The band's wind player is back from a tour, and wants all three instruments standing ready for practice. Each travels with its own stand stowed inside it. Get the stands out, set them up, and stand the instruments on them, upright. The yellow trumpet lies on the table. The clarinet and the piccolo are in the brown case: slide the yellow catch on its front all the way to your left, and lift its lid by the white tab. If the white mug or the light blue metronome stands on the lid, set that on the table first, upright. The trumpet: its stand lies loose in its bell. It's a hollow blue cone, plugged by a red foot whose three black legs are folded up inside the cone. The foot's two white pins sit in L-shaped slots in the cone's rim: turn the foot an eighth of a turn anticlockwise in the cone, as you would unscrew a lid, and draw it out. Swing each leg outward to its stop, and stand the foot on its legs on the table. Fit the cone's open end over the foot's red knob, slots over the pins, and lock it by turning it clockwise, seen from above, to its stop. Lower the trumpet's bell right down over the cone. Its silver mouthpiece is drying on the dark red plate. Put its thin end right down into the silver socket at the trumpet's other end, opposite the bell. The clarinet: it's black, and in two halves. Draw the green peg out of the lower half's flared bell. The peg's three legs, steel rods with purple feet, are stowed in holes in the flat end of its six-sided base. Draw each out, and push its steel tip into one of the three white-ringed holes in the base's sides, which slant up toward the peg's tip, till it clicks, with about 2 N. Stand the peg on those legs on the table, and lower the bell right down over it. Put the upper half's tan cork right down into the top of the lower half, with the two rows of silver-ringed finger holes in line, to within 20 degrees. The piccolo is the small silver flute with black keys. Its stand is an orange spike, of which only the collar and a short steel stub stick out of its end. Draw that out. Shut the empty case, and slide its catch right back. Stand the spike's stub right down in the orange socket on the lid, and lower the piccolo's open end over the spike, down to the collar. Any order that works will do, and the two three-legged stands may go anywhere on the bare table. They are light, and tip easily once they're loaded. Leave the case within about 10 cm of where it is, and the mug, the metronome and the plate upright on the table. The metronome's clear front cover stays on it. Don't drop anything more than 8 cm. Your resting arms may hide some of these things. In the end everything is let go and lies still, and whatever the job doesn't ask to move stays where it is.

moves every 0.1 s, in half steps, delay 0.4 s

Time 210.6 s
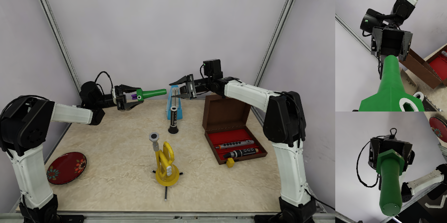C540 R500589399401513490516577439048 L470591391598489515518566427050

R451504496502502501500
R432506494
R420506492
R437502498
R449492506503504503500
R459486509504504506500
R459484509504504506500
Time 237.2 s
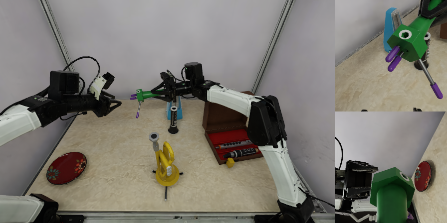C540 R480588396401510490506594535026 L450588379561544566569512429035

R501504503597490511490 L532450523527572471500
R501504503583492511490 L528454518524566472500
R499504502569494508490 L521462513522562473500
R499504502545496504490 L513468498518546478500
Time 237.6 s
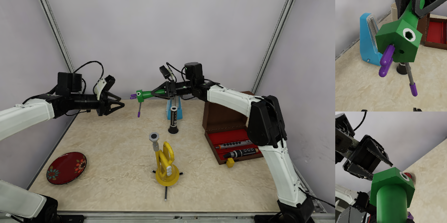C540 R480588395401510488498567574026 L452593384580538546548504413035

R499504502528498503490 L508470490514534484500
R499504502514500503490 L502474482510522489500
R499504502506500500490 L500474487509518491500
R499504502 L498478493507514492500
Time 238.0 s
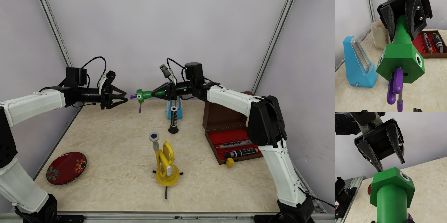C540 R480587393401509487491534594026 L455591390593527527526506404035

R499504502 L497478495506512494500
R499504502 L497484497504510495500
R499504502 L499494496501508496500
R499504502 L501504496
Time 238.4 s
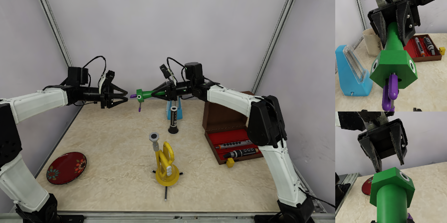C540 R480587393401509487490526596026 L456590389595523520519508402035

R499504502 L501506496
R499504502
R499504502
R499504502
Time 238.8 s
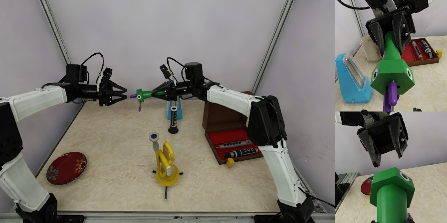C540 R480587393401509487490525596026 L455587389597520517515511402035

R499504502
R499504502
R499504502
R499504502
hold
R499504502
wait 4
L514506503
L525508502497496501500
L528510503
L530508504
L528502505
L525502508
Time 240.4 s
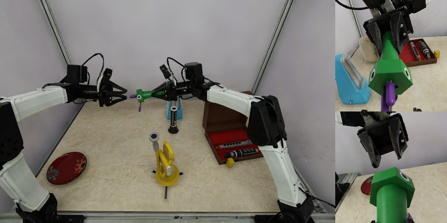C540 R480587393401510487490525596026 L456587389597520517515510402035

L519504506
L519506506
L521510507
L525512508
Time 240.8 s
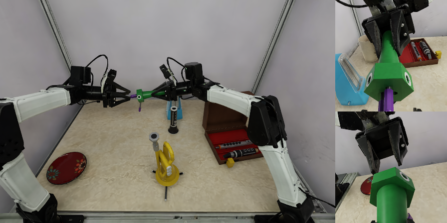C540 R480587393401510487490525596026 L459588389596520517515510402035

L523512508
L516512508
L509510505
L507508504
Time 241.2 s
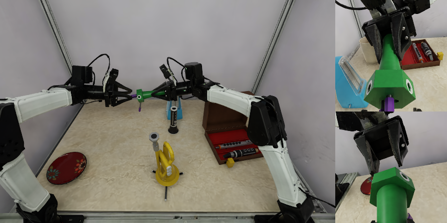C540 R480587393401510487490525596026 L461587389596520517516510402035

L507510504
L507508504
L506508502
L502504501
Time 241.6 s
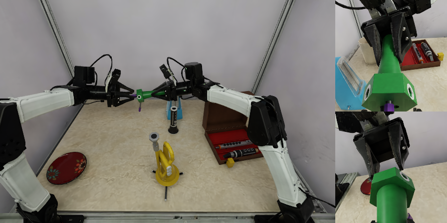C540 R480587393401510487490525596026 L463588390596520518516510402035

hold
hold
hold
L500498500501500498471
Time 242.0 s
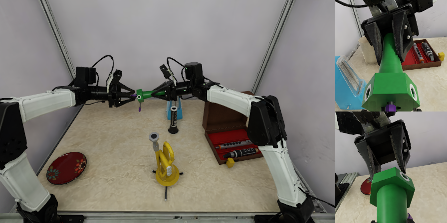C540 R480587393401510487490525596026 L464589390596521518516509402035

L500498500501500498471
L500498500501500498482
hold
hold
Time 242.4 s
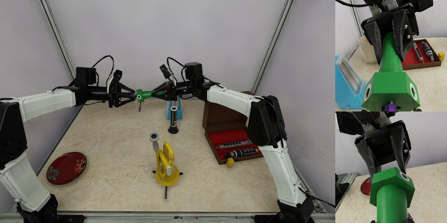C540 R480587393401510487490525596026 L464589390596520518516509402025

hold
hold
hold
hold
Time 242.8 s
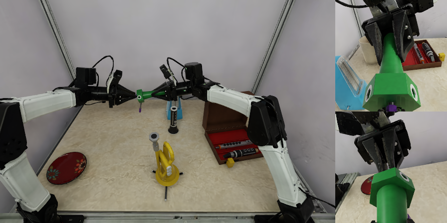C540 R480588393401510488490526596026 L464589390596520518516509402009

hold
L482500498
L463502498502500501500
L446504492
L430506489
L418506485
R501494496 L411504481
R502492494 L422498474503494505500
R502494494 L439490469502488507500
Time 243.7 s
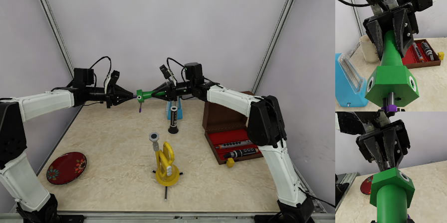C540 R480588394401510488491527596026 L459591390597520517516508402008

R501494492 L470478458500478513500
R500494494 L496470448498470518500
R502496494 L507462448497460520500
R501496496 L511460455495454522500
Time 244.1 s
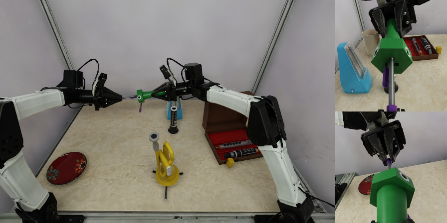C540 R480589394401510489492526596026 L447593389596520520519507402008

R501496498 L509468465491450522500
L504476476489446522500
L503488480484444522500
L503496480482442522500
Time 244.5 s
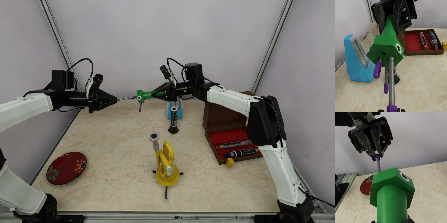C540 R480588394401510488490526596026 L447588380590528533532509406008

L503498484484440524500
L500498487485438525500
L501494492487436525500
L499480497492434523500
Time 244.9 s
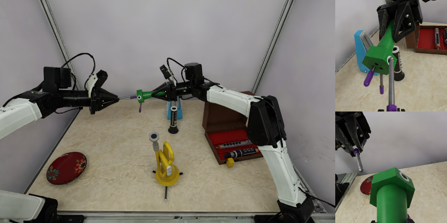C540 R480588394401510487490526596026 L452582374579537549549511414008

L499466502497432522500
L496466507499434521500
L487476515501446517500
L482486515499448515500
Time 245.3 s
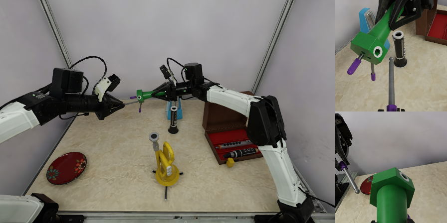C540 R480588394401510487490526596026 L458586369563550559563510423008

L483486513500454513500
L491474509503458511500
L496470507503466509500
L491472508503466509500
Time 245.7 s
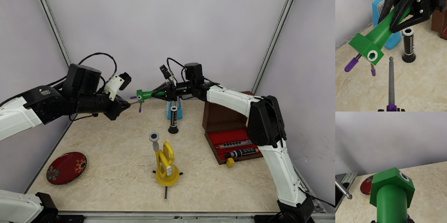C540 R480588394401510487490526596026 L463584367543558569578515439008

L489474507503466509500
L494474504503468509500
L493476502506472508500
L486476504506478506500
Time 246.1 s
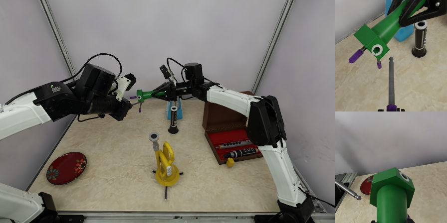C540 R480588394401510487490526596026 L465584367529562573584519450008

L481476506508484503500
L480472508508488501500
L486470510508490501500
L487470508508492501500
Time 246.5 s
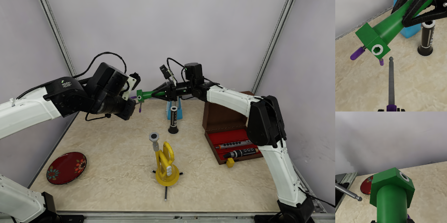C540 R480588394401510487490526596026 L467584366520564574588522458008

L489470509508492501500
L491474508506494500500
L494484506504496499500
L497496503
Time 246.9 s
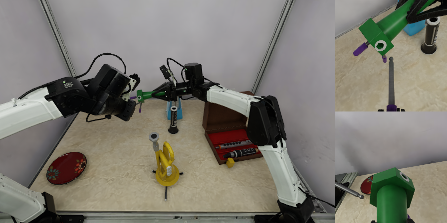C540 R480588394401510487490526596026 L466584366518564575589523460008

L497504501
L500504500
L500504500
L500504500
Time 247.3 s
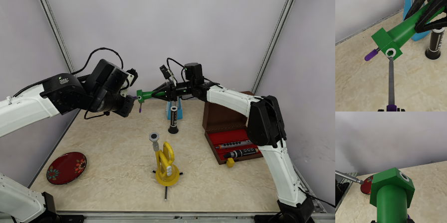C540 R480588394401510487490526596026 L465580367516561577590523463008

L500504500
L503504499
L503504499
L503504499
L500504500
L503504499
L503504499
L503504499
hold
L500504500
L503504499
L503504499
L501506504497498501500
L501508511
L501506511
L499502508
L496494505
L494492504
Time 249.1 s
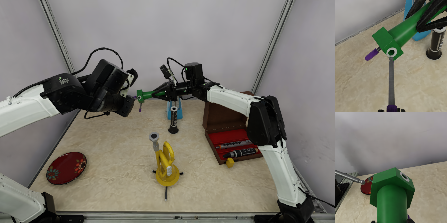C540 R480588393401510487490526596026 L465581367516561577590524463008

L497490503
L497492503
L497490503
L497490503
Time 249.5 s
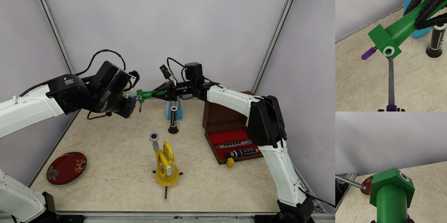C540 R480588394401510488490526596026 L465583368515563577590524463009

L497492501
L500492500
L501492498
L501492498
L501492498
L500492500
L501494498
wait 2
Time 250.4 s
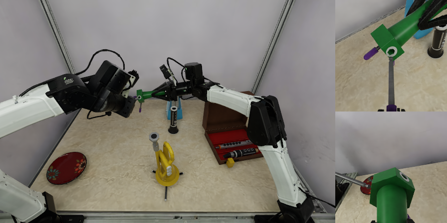C540 R480588394401510488490526596026 L465582368514562577590524464009

hold
hold
L499500502
L501502504
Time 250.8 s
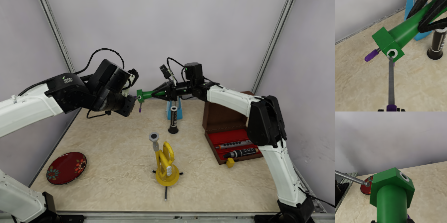C540 R480588394401510488490526596026 L465582368515562577590523464009

L501502509
L505504510
L504504514
L505504516
L508506522
L511510525
L513510525
L513510525
L512510527
